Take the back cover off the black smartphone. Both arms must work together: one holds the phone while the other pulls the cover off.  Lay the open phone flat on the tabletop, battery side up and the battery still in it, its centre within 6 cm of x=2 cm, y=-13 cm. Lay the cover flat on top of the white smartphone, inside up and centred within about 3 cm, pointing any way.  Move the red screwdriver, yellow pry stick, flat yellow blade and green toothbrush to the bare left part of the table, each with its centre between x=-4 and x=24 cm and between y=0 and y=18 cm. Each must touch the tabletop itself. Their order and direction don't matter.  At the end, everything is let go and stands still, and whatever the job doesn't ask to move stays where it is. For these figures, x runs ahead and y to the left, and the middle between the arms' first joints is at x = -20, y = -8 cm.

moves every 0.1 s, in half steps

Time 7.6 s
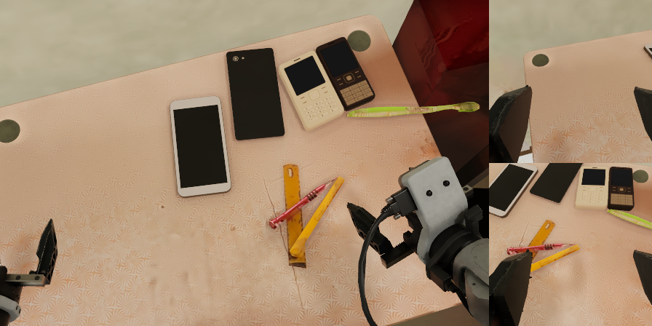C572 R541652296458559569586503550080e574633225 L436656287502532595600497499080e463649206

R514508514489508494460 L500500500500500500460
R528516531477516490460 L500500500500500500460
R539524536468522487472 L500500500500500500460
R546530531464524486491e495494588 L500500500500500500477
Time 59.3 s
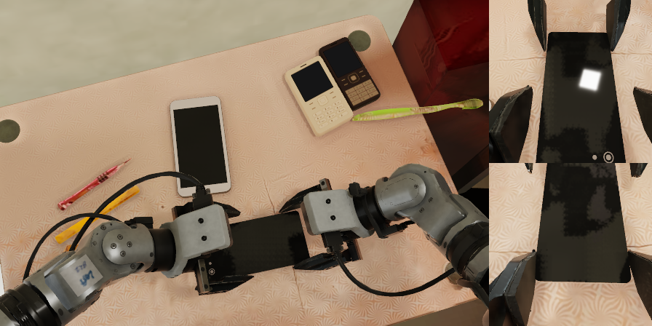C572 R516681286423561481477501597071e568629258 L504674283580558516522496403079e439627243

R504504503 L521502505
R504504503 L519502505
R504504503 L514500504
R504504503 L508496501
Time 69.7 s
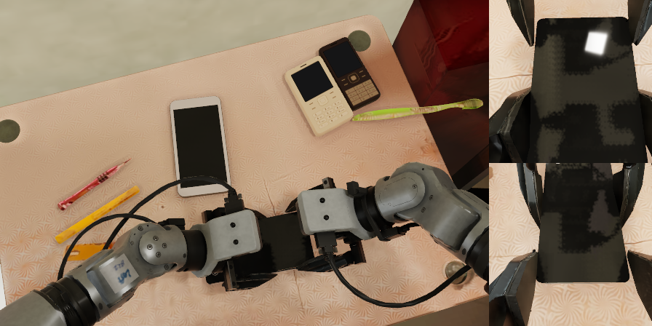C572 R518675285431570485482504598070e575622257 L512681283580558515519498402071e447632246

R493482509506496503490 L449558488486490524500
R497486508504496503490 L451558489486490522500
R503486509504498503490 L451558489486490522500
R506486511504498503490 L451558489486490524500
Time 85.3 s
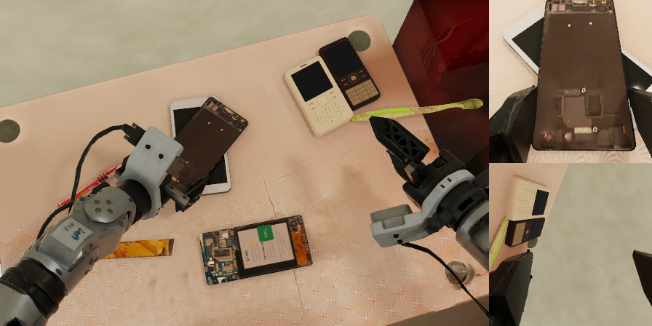C572 R542650310448537577456411513079e585618234 L483679313547563562581497442070e443628246

R506500501
R506502501
hold
hold
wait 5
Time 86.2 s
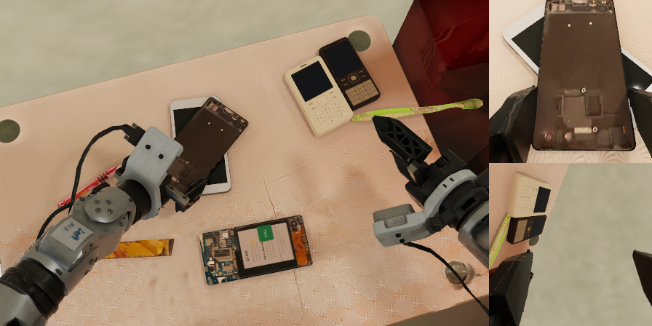C572 R543650310449537578455411513079e585618234 L483679313547563562581497442070e443628246

R517512511490514498460 L498502500500498502514
R535522522478526497460 L498502500500498502510
R546528529472536500468 L495476493500500500509
R550532528470538499487 L492450487
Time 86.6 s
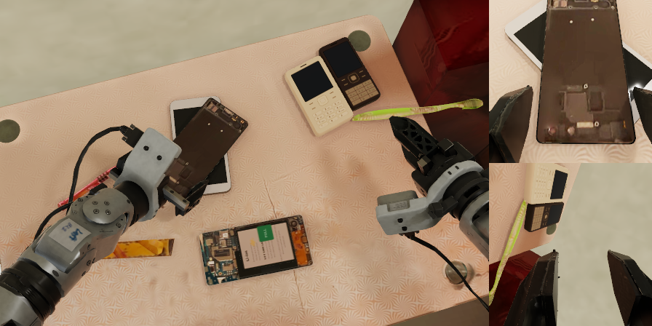C572 R548653314461547580456415529036e584618236 L482678311545565561581498442079e441627245

R548534528470538499500 L479434479503504496500
R547538523470536499500 L467428481507506493500
R532528515478526499500 L474446488507504493500
R530528513480522499500 L468460485507504493500
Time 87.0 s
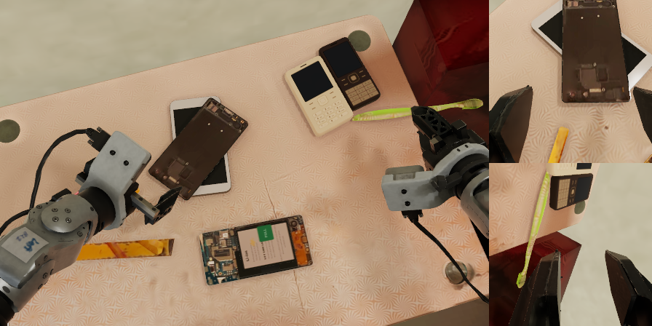C572 R556657318477558578462421548034e583620239 L474671307546565560580499440079e434620240

R528526514480522499500 L456468481507504493500
R530526517478524499500 L436470480507502493500
R530528515478526499500 L440468481509504493500
R532530515478526499500 L436470480509504493500
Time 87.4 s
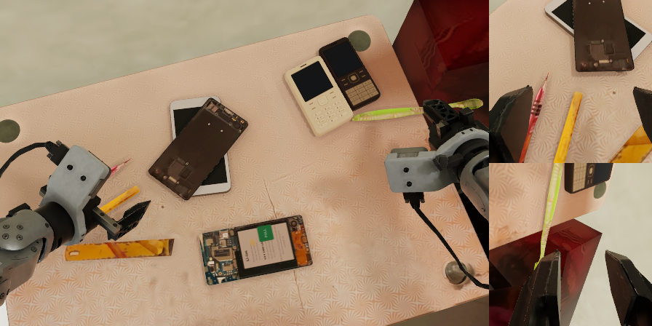C572 R561661321489567573469428561034e581621244 L464668301549564559579497439079e429617234

R532530515478526499500 L432470482509504495500
R528532516478526499500 L430470481509504495500
R524532516478526499500 L428472481509502497500
R520532513478524499500 L430474481509502497500
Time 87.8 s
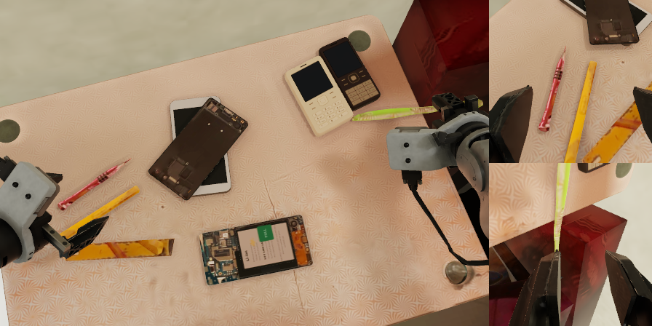C572 R565665325500575566479436574034e578623249 L452665296552562558577495437079e427613228

R517524507484516498500 L451478492509500497500
R511522506486512498500 L458478496508500499500
R505520509488510498500 L458482496508498499500
R500518510490510498500 L458482494508498499500
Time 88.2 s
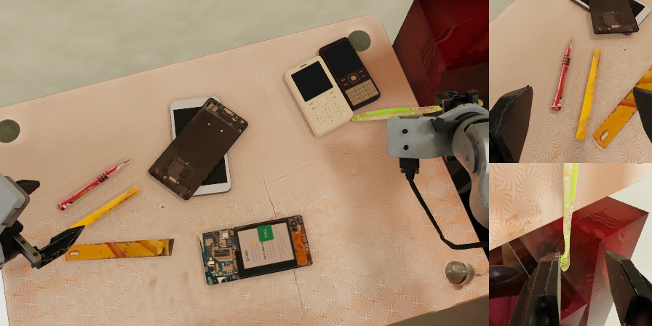C572 R567668326504580560485441579034e576624253 L447664293554561558576496435079e426612225

R503516507492510497500 L462484496506498499500
R503512507493508495500 L468482499506498499500
R501508508495506495500 L472484500506498499500
R501506508494504497500 L472484500506498499500
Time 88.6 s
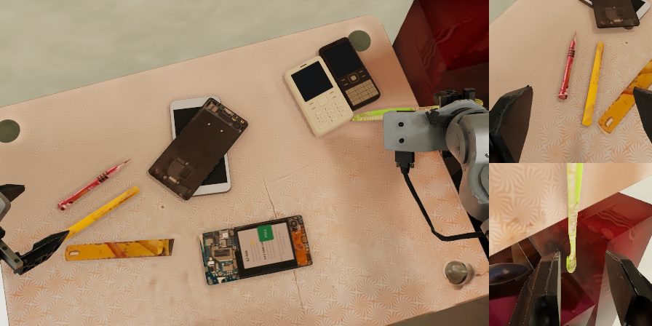C572 R568671327509583556490445583034e574625256 L442663291555561558575495434079e426611224

R501506506496504497500 L474486500506498499500
R499506508496504497500 L474486500506496501500
R497506508 L476486500506496501500
R497500506 L481486503506496501500
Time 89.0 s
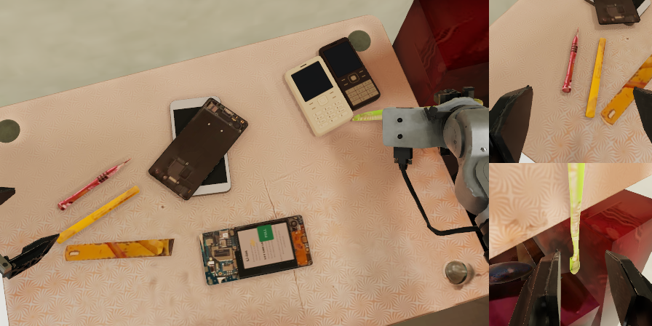C572 R569672328511584553492447585034e572625258 L440662290555560558575496434079e426611224

R497498504 L485488506506496499500
R493496505 L487490506506496499500
R493496505 L487490506504496501500
R493496505 L491490507
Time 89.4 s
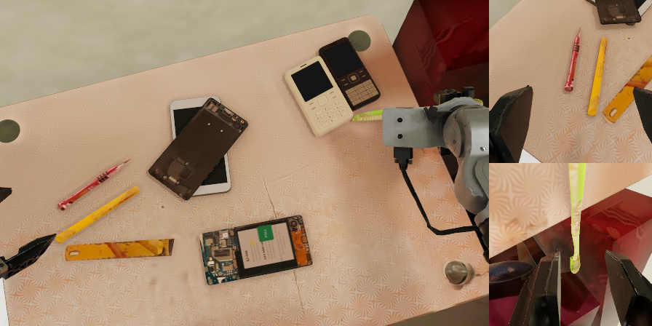C572 R569672328511584553492447585034e572625258 L439662290555560558575496434079e426611224

R495496503 L493492507
R495498503 L493490507
R498498502 L493494505
L496496501
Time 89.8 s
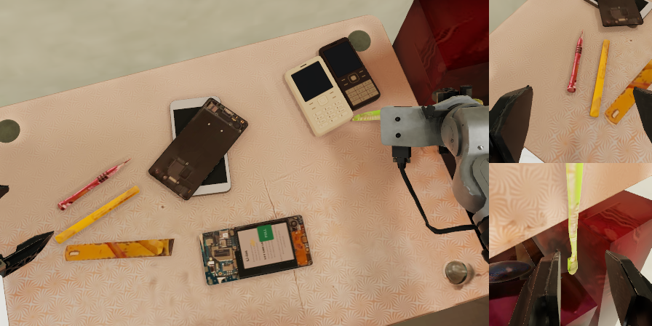C572 R568672329511584554491447584034e572625258 L439661291554559559576496435079e426611224

hold
hold
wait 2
R509516505498498500493
R517530511498498500493
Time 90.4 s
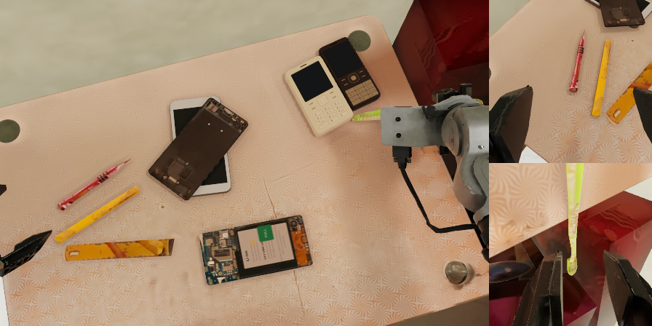C572 R568672329511584554490447584031e572625258 L438661291554559560576497435079e426611224

R517530509
R509530507
R507528509
R505526509
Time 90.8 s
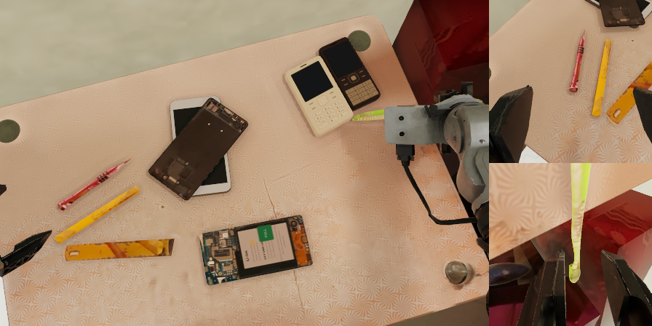C572 R571677331511584554490447584028e569626261 L438661291554559560576497435079e426611224

R505524507
R503520507
R501520508
R503520507
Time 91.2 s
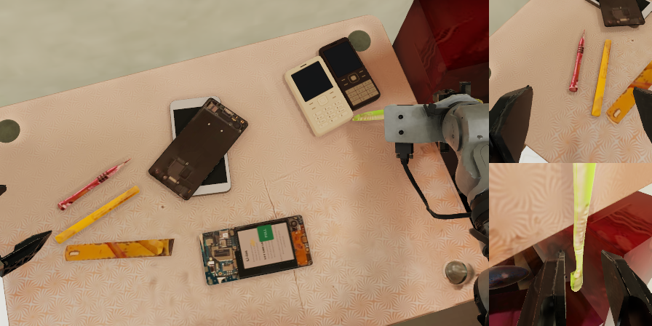C572 R571680333510584553490447584028e567626264 L438661291554559560576497435079e426611224

R501516504
R504514503
R501514504
R499512504
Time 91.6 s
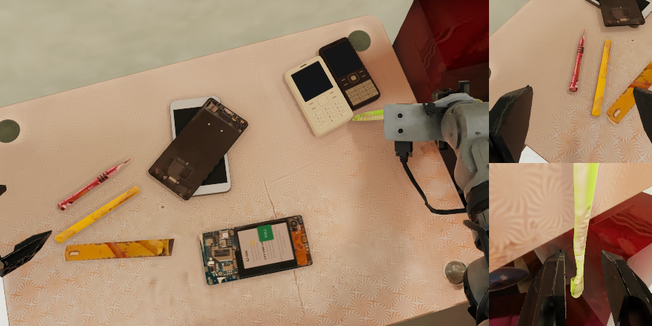C572 R572682334510584553490447584028e565625265 L438661291554559560576497435079e426611224

R500508500
R500504498500498500472
R496502499500498500472
R498502500500498500486
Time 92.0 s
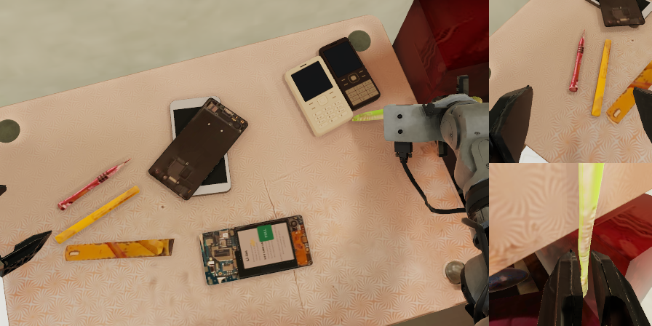C572 R572682334510584553490447584012e564625266 L438661291554559560576497435079e426611224

R500502498500500500489
R500502498500500500489
R500502498500500500489
hold
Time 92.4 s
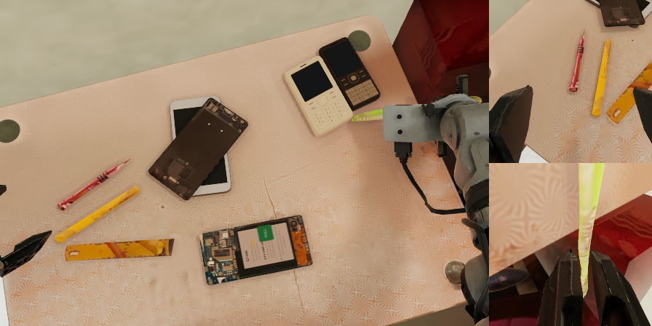C572 R571682334510584554489447584012e565625265 L438661291554559560576497435079e426611224

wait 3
R504474488
R505446479
R488420476502498502490
R465412476503494505490
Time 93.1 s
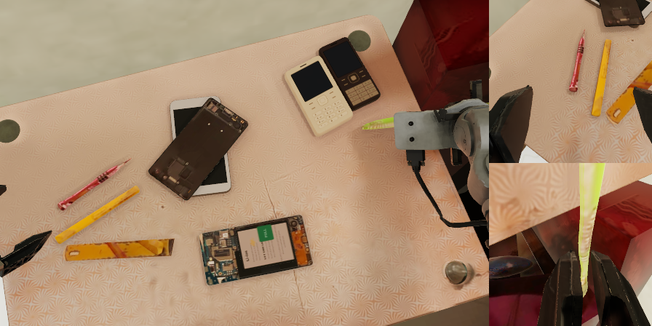C572 R574677329513585551488450586012e571625260 L438661291554559560576497435079e426611224

R441436473502490502490
R424462468500488502490
R420476468500488500490
R445484477500490498490
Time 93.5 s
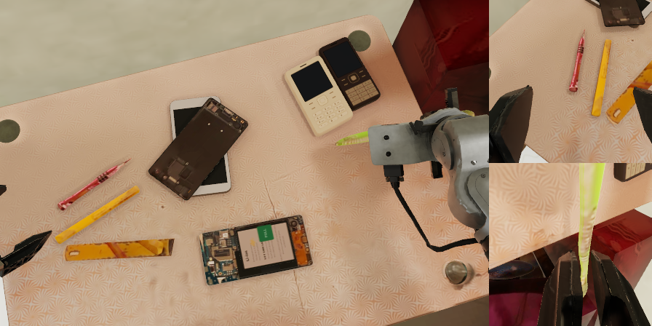C572 R562670322508587549482453586012e574625255 L438661291554559560576497435079e426611224

R445488475500490498490
R442490471498490498490
R428492465496488497490
R447490476499490496490
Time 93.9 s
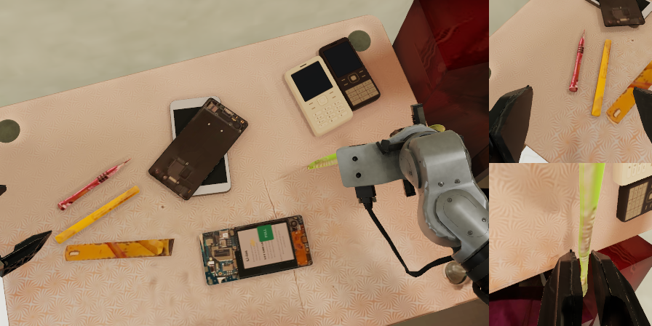C572 R551670315506589546475457587012e573627255 L438661291554559560576497435079e426611224

R447490476501490496490
R441490473501488496490
R426490466498486498490
R445490475500490498490
